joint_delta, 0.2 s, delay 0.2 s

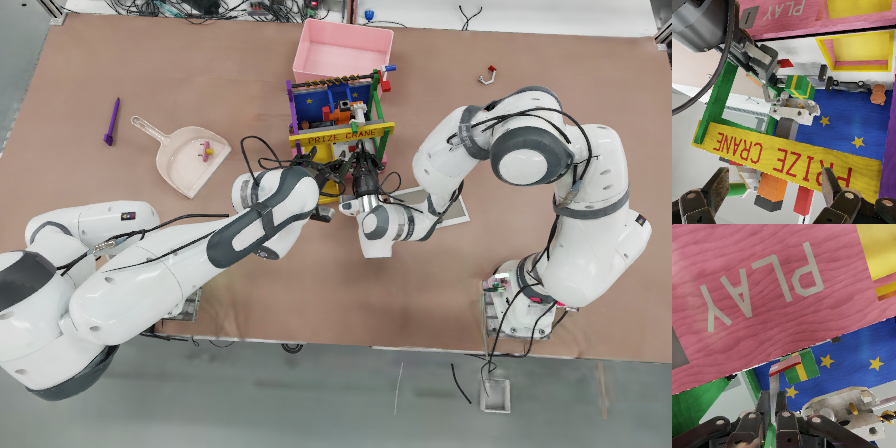R joints 43 42 31 -130 -127 77 -1, 374 -40 134, 99 17 3, -17 93 33, 7. L joints 10 -48 -83 -147 86 166 17, 274 49 264, 88 -33 -34, 24 93 -27, 75. Camera -207 10 1090, 32 1 -95, 5 -100 1

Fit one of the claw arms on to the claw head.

R502504498506495500499493 L500500500500500500500501
